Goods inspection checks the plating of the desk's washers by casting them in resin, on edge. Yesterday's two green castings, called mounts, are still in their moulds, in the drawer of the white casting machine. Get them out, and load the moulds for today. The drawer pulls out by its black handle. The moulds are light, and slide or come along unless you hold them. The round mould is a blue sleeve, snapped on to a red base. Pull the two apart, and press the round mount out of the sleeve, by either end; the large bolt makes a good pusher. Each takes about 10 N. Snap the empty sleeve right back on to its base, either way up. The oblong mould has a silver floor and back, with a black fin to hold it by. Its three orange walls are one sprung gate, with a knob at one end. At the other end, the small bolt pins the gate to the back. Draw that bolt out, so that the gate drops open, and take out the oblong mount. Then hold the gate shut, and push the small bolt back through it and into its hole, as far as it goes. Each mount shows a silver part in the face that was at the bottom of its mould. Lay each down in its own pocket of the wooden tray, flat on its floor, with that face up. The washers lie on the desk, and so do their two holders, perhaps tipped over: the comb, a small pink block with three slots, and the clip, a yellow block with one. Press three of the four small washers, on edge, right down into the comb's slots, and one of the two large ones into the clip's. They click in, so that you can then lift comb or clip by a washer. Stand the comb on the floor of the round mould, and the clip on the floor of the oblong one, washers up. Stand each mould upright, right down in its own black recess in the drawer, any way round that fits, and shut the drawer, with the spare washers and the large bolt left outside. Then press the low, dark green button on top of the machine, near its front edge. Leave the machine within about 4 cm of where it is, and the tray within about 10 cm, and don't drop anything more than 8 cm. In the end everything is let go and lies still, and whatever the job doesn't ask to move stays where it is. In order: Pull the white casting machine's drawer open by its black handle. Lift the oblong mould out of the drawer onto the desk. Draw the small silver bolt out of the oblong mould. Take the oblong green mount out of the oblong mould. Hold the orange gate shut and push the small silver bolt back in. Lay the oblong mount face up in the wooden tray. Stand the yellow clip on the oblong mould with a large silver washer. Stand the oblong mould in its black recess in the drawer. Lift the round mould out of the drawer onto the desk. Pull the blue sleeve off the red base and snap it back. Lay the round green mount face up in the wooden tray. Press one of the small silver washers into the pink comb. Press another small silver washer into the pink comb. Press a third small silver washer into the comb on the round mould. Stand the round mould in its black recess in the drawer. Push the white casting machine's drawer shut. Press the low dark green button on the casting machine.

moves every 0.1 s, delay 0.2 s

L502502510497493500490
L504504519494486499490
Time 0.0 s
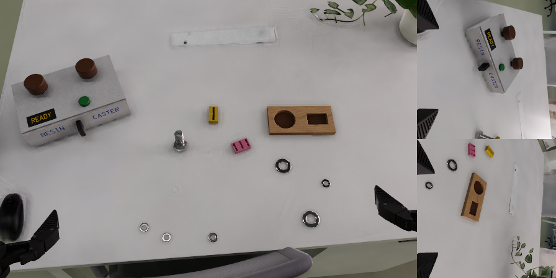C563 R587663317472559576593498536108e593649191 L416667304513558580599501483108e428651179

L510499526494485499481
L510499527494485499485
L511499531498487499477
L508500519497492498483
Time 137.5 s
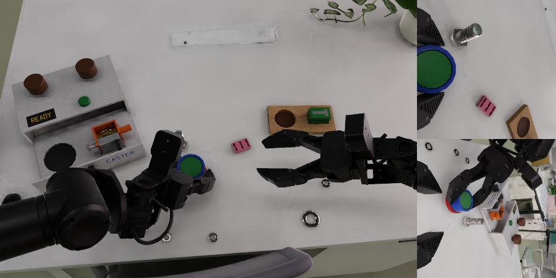C563 R525671329414547521523500597059e632603256 L490693333527577558590500457070e399612258

R473518493500502503512
R474517494500502503519 L500500501500500500514
R472519497501504503516 L500500501500500500510
R473517495500503503512 L500499501500500500508
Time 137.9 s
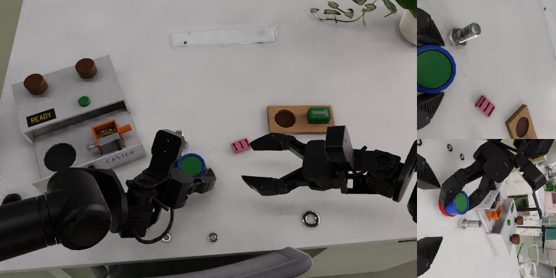C563 R517676329414544525528499596075e629608258 L490693334527577558590500457070e399612258

R475517494500503503508
R476516497501503503500
R477516495500502503500
R484512497
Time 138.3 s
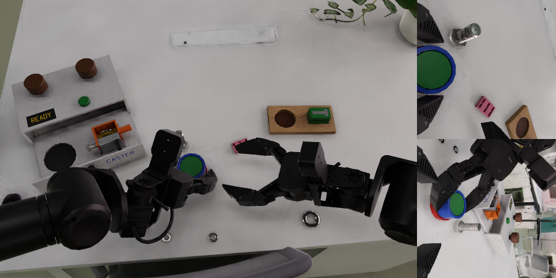C563 R506682328413539531533499594090e624615261 L490693334527577558591500458078e399612258

R493506498
R497501499e499506497 L502499499
Re500504496 L502493499
L502488500
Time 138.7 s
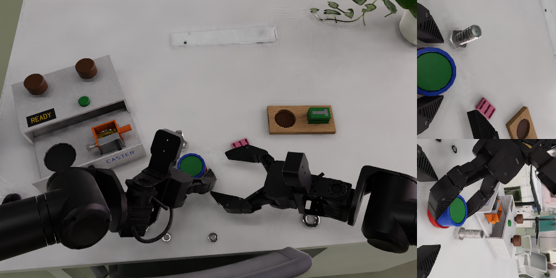C563 R502686327413538532535500594093e620620262 L489693334526577558591501458078e399612258

R498499500 L502487501
L498491502
L497493501
L497493502
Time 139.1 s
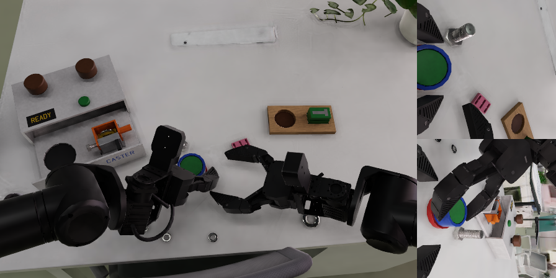C563 R501686327413538532535500594093e620620262 L491690334528577558590500457078e399611258

L497493502
L497495502
L497500500
L497503499
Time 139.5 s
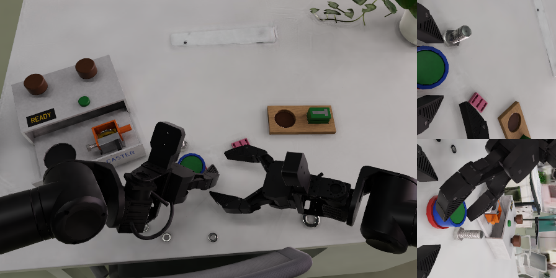C563 R501686327413538532535500594093e620621262 L491687334528577558590500457078e399610258

L497503499500500501460
L497503500500500501460
L497502501500500501460
L497502501500499501460
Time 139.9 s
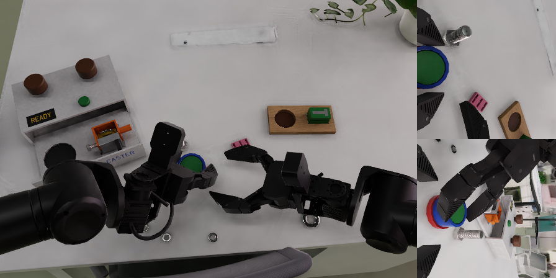C563 R501686327413538532535500594093e620621262 L491687334528577558590500457066e398610258

L497502501500499501460
L497502501500499500460
L497502500
L497502500
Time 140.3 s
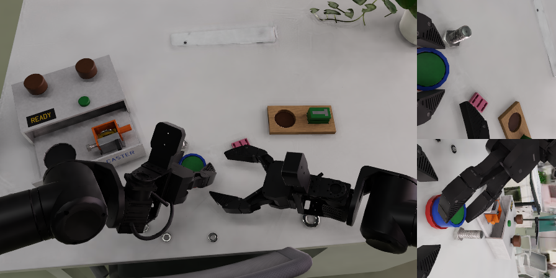C563 R501686327413538532535500594093e620621262 L491687334528577558590500457062e398610258

L497502500
L497502500
L497502500
L497502500
L498502500
L498501500
L498501500
L498501500
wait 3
R489504504
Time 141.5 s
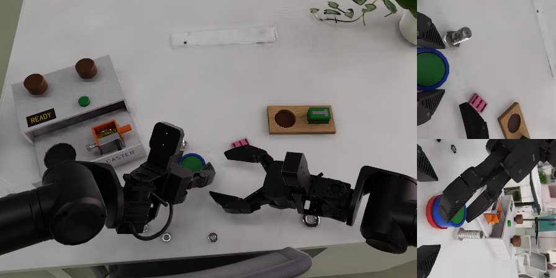C563 R501686327413538532535500594093e619621262 L490687334528576558590500457062e398610258

R480508507
R479508507
R484507508
R488506507
R490505506
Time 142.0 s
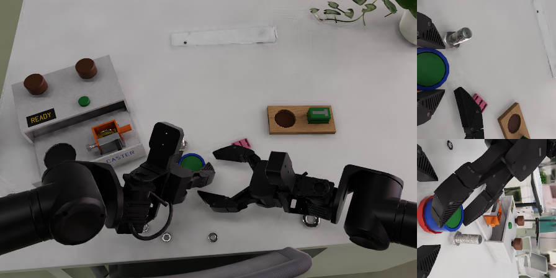C563 R494689328413538532534500594093e614624264 L490687334528576558591500457062e398610258

R495503505
R496502504
R496502504
R495502504
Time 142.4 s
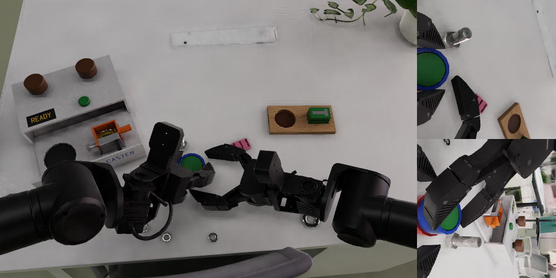C563 R490690330413538532534500594093e611626266 L490687334527576558591500457062e398610258

R496502505
R496502505
R495502504
R497501503500501500460
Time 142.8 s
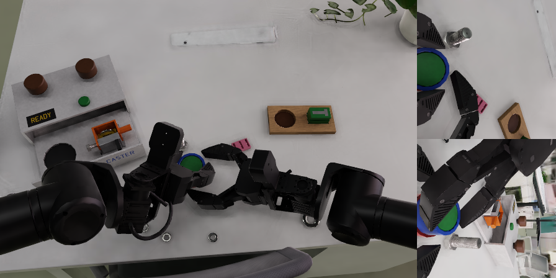C563 R488691330413538532534500594093e609627267 L490687334527576558591500457062e398610258

R500500503500501500460
R501500502500500500460
R501500501500500500460
R501500500500500500460
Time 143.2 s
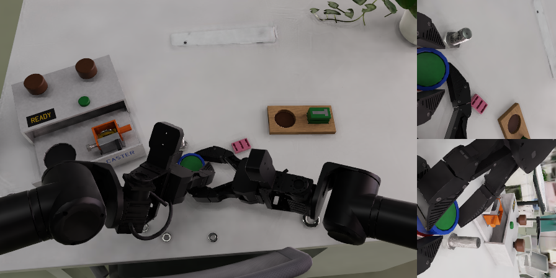C563 R487692331413538533535500594070e607628267 L490687334527576558591500458062e398610258

R501500500500500500460
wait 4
L501496500
L501491500
L501486500
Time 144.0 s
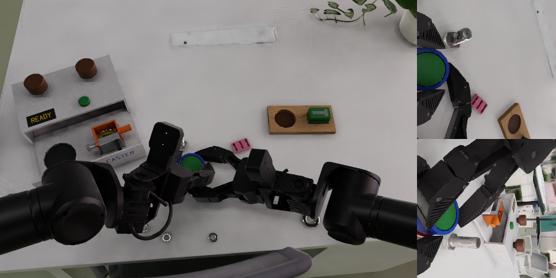C563 R487692331413538532535500594070e607628267 L490687334527577558591500458062e398609258

R501500503 L502482502
R503502504 L503470503
R504504504 L505458504
R505505505 L506467505503501499490
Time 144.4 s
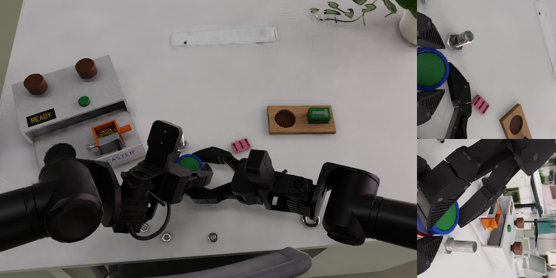C563 R486691330412536531534501594070e607628267 L489684333526578557591500458062e397608258

L506482505503501499490
L505492502
L505492502
L505492502
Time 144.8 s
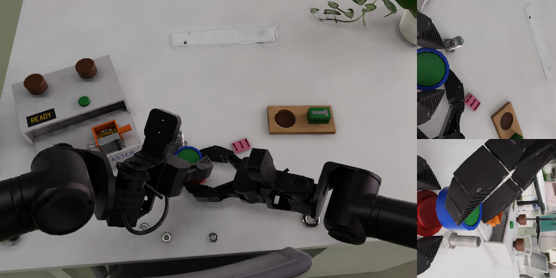C563 R487692332413537533535500594070e608628267 L489677333526578557591501458062e396605258

L505492502
L504494502
L502496502
L501498501
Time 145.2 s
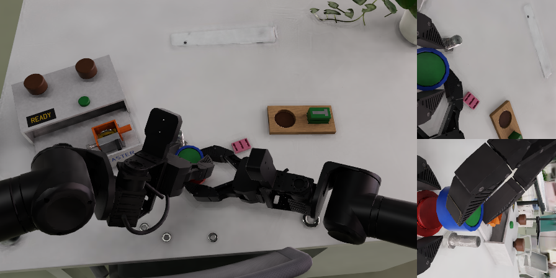C563 R487692332413537533535500594070e607628267 L490676333526577558591501457062e396604258

L501498501
L501498501
L501498501
L501498501
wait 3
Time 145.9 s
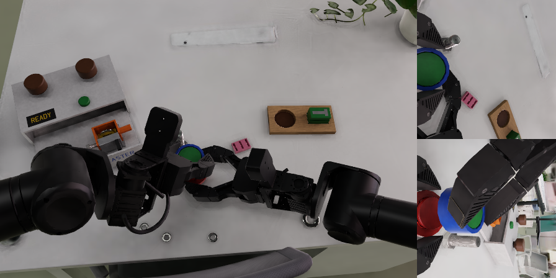C563 R487692332413537533535500594070e607628267 L490675334527577558590501457062e396604258

hold
R500500499500500500521 L494491509
R500500499500500500521 L486481519
R500499499500500500519 L485483520
R500498500501500500509 L483492522
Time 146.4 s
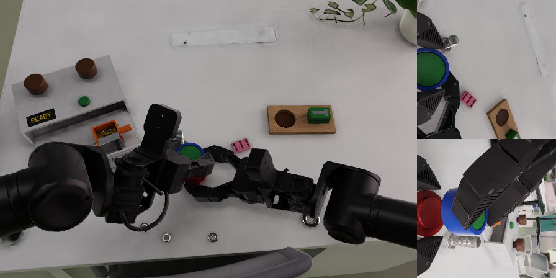C563 R487692332413538532535500594076e607628267 L489673335528577558590500457062e396603258

R500498501 L481499523
R501498502 L479499524
R501498502 L488499513
R500498502 L496501504
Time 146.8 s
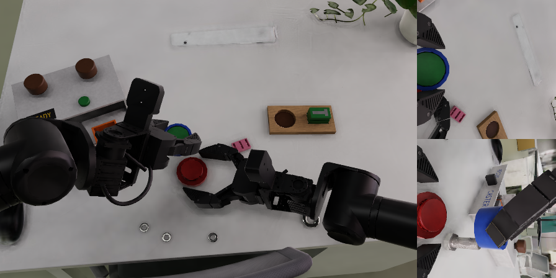C563 R487692331413538532535500594090e607628267 L483669344528577558590500457062e395600258

R509494498
R516491496
R518491496
R510493497
